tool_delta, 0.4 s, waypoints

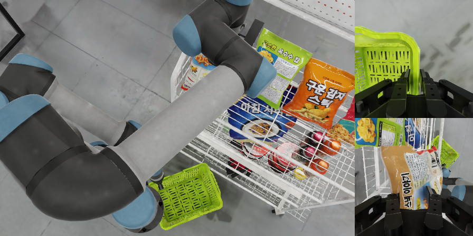R 120 847 460, 0 100 0, -47 0 -88, 38. L -100 1811 219, 4 99 -11, -34 12 93, 16. Camera 1988, 0 95 30, 100 0 0

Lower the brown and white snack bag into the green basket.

R623599486493500545462 L500500500500500500484
